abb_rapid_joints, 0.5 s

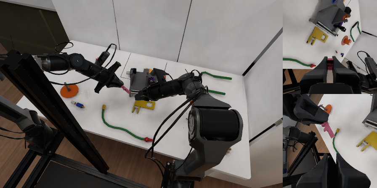R joints 14 89 -49 62 63 -61, 227 -69 198, -9 80 -60, 60 -43 -67, 18. L joints -36 83 -52 -38 27 -48, 270 32 201, 31 -62 -72, 53 -51 67, 9. Camera -159 -195 799, 55 16 -82, 29 -96 0
T_ROB_R: MoveAbsJ [14.2,88.7,-48.6,62.2,63.1,-61.3], vmax, fine, tool0;
T_ROB_R: g_MoveTo 18.1;
T_ROB_L: MoveAbsJ [-36.4,83.4,-51.9,-37.8,27.2,-48.1], vmax, fine, tool0;
T_ROB_L: g_MoveTo 9.2;

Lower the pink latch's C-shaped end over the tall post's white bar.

T_ROB_R: MoveAbsJ [13.8,86.5,-48.6,65.6,59.4,-37.2], vmax, fine, tool0;
T_ROB_R: g_MoveTo 17.8;
T_ROB_L: MoveAbsJ [-30.8,84.8,-56.3,-52.2,27.4,-53.9], vmax, fine, tool0;
T_ROB_L: g_MoveTo 0.0;
